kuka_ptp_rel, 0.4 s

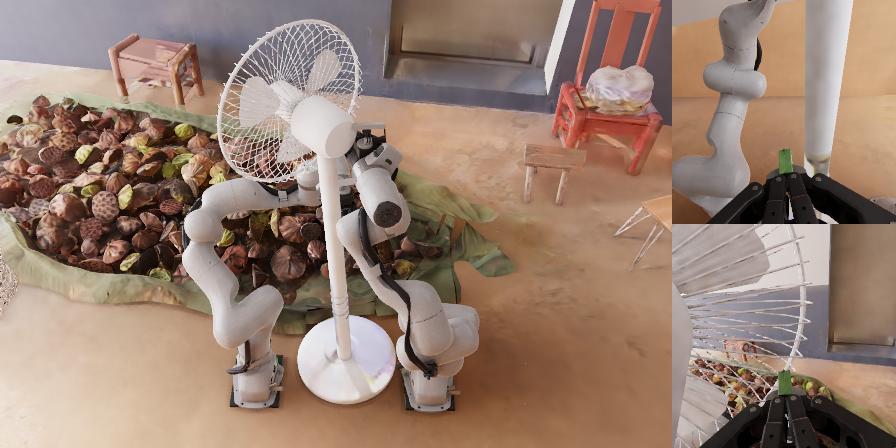R joints -5 -60 24 -95 8 127 17, 168 -16 968, 97 24 -4, 24 -97 0, 0. L joints 50 65 -114 -118 -26 86 86, 148 -20 568, -97 -20 -15, -19 98 -2, 0. Camera -1169 -3 1999, 69 2 -72, 2 -100 0

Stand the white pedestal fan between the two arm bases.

R: PTP_REL {A1 1.28, A2 -0.98, A3 -1.56, A4 -1.80, A5 -0.02, A6 0.35, A7 -1.16}
R: GRIP(0.0)
L: PTP_REL {A1 -0.03, A2 -0.01, A3 0.01, A4 0.05, A5 0.00, A6 -0.03, A7 0.00}
L: GRIP(0.1)
